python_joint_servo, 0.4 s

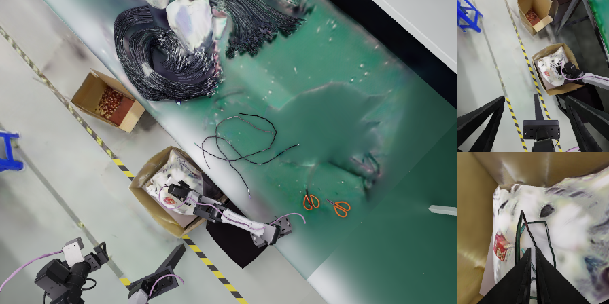R joints 46 187 121 9 0 15, 402 99 -291, 39 39 -83, 54 -83 -14, 6. L joints 13 74 90 -80 6 12, 267 354 300, 45 -1 -89, 0 -100 1, 90. Camera 283 -208 1235, 12 -5 -99, -40 -92 0
right.servo_j([0.795, 3.260, 2.120, 0.153, 0.002, 0.261])
right.gripper.move(0.006)
left.servo_j([0.233, 1.287, 1.563, -1.398, 0.113, 0.204])
left.gripper.move(0.090)

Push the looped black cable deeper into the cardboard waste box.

right.servo_j([0.862, 3.401, 2.371, -0.011, -0.001, 0.360])
